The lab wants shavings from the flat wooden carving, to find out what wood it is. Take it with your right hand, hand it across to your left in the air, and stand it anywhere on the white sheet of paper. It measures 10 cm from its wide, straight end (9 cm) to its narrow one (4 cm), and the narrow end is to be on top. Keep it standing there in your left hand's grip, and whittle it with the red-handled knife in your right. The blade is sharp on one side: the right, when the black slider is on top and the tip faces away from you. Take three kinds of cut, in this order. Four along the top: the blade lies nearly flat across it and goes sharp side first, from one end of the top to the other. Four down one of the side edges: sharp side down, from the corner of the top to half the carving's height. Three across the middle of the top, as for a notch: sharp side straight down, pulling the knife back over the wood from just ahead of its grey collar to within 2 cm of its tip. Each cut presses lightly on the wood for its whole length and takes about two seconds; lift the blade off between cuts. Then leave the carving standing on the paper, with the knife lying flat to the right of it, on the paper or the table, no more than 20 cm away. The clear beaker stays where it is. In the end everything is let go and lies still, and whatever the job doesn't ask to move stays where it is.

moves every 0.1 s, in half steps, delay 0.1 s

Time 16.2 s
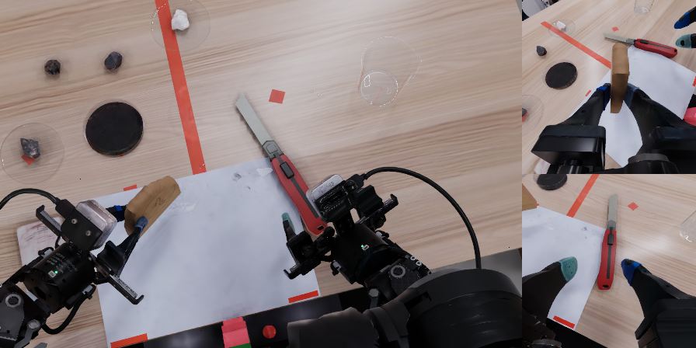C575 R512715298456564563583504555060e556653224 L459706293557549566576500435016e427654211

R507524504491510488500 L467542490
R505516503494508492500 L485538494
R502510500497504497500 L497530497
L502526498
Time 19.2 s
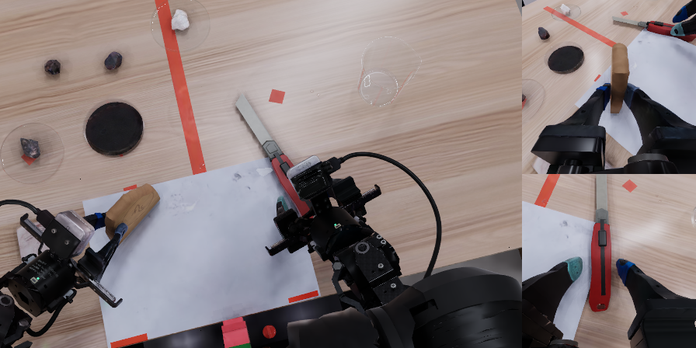C575 R510726305466572561587500549046e548660231 L453716293557548567576500435016e423654218

R493514511 L501506496
R495508505 L499504496
R497504503500500500460 L499504496
R498502502500500500460 L499504496
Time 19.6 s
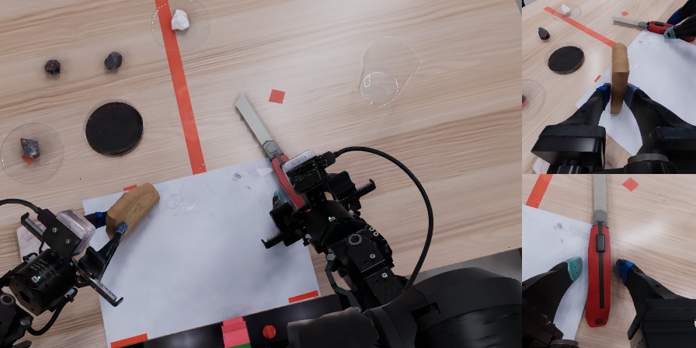C575 R509728307467572561588500548039e546661234 L453716293557548567576500435016e422653219

R498500498500500500468 L499504494
R498500498500500500471 L499504496
R498500498500500500471 L499504496
R498500498500498502471 L499504496
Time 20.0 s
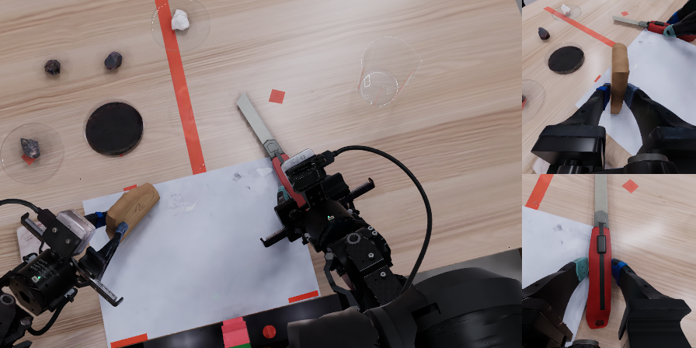C575 R509728307467571561588499548029e546661234 L453716293557548567576500435016e422653219

L501504496
L499504496
L499504496
L499504496
L499504496
L499504496
L499504496
L501504496
L499504496
L499504496
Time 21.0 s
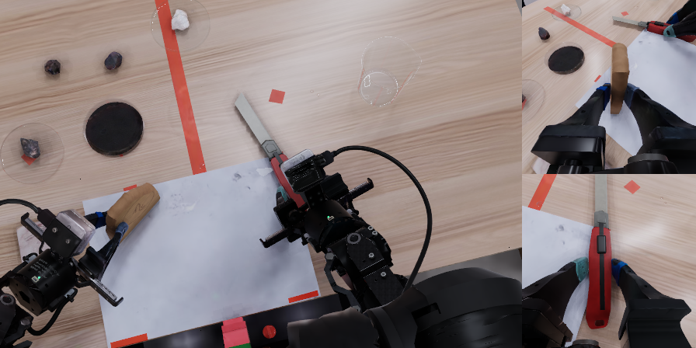C575 R508728307466571561587500549029e546661234 L453716293557548567576500435016e422653219

L499504496
L499504496
L501504496
R498492500 L501504496
R497484497 L499504496
R486460491498496502490 L499504496
R477444483498494502490 L499504496
R459430474497488505490 L499504496
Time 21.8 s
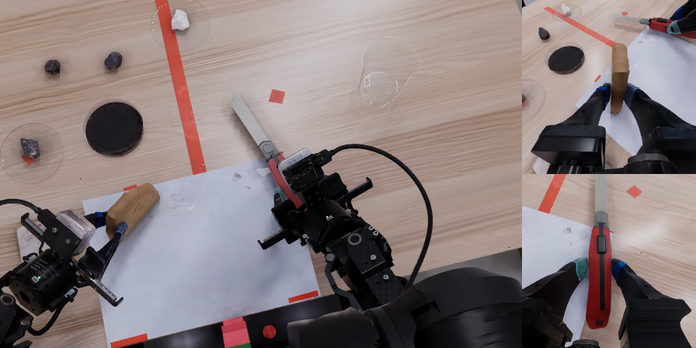C575 R507724306464572559586501550029e547660232 L453716293557548567576500435016e422653219

R445426461494482507490 L499504496
R435424452494480509490 L499504496
R430424449493478511490 L499504496
R426436446493478511490 L499504496
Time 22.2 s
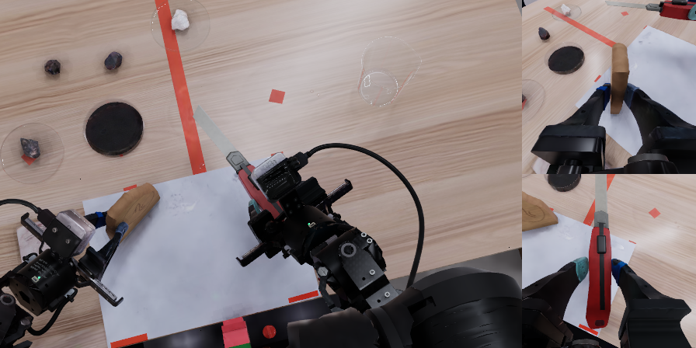C575 R496710297455573551579507560029e549658227 L453716293557548567576500435016e422653219

R424446446493478511490 L499504496
R421466441491476510490 L499504496
R419480441491476512490 L499504496
R427492444491478510490 L499504496
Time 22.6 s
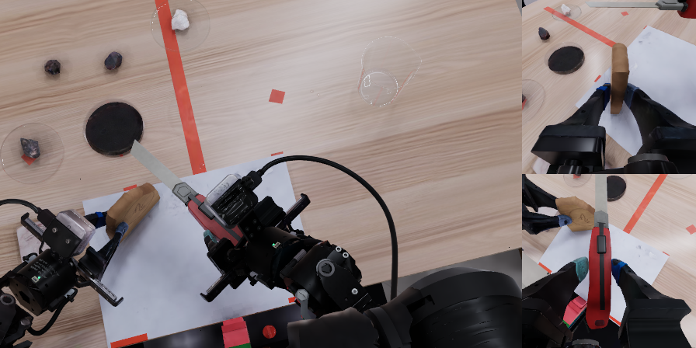C575 R481702286442572538568516572029e547657225 L453716293557548567576500435016e422653219

R433498450492480508490 L501504496
R454502467495486505490 L501504496
R470500481497492503490e498508516 L499504496
R487500493e505506515 L499504496
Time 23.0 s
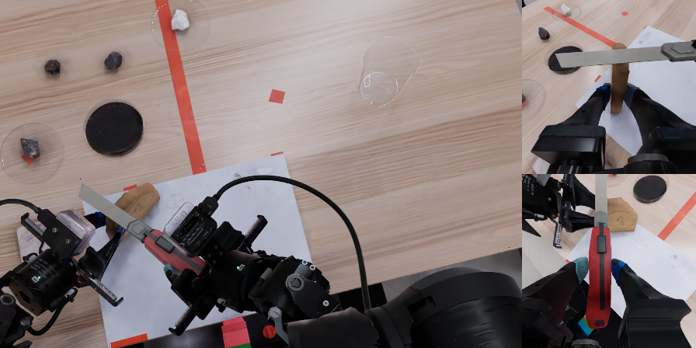C575 R470702276434570527557523579029e544658225 L453716293557548567576500435016e422653219

R496498499 L501504496
L501504496
L501504496
L499504496
L499504496
L499504496
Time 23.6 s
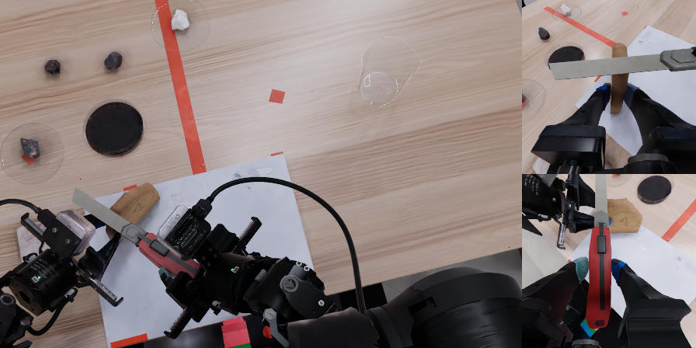C575 R469702276434570526556523579029e545659227 L453716293557548567576500435016e422653219

L499504496
L501504496
L501504496
L501504496
L499504496
L499504496
L501504496
L501506496
L499508496
L501508496
L501508496
L501508496
